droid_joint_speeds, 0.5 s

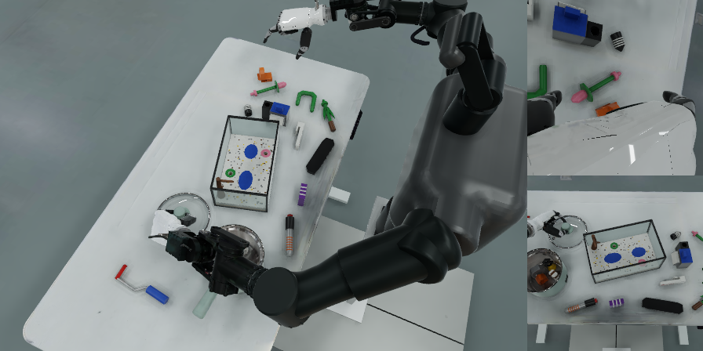R joints 28 -57 58 80 -103 9 9, 485 -347 203, 27 44 -86, 90 20 39, 102, tips -27 69 188, -29 194 204, -32 117 142, -51 122 141, -69 129 139. L joints -54 26 -21 -45 60 -7 4, 539 223 58, 13 -68 -72, 98 20 -2, 30, tips 11 98 199, 12 159 209, 20 115 147, 38 118 146, 56 125 146. Camera 148 525 1002, 21 -46 -86, -91 -41 0

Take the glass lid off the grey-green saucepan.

[0.00, 0.00, 0.00, 0.00, 0.00, 0.00, 0.00, 0.00, 0.000, 0.000, 0.000, 0.000, 0.000, 0.000, 0.000, 0.000, 0.000, 0.000, 0.000, 0.000, 0.000, 0.000, 0.000, 0.03, -0.10, 0.02, 0.17, 0.03, 0.02, -0.11, 1.00, 0.000, 0.000, 0.000, 0.000, 0.000, 0.000, 0.000, 0.000, 0.000, 0.000, 0.000, 0.000, 0.000, 0.000, 0.000]
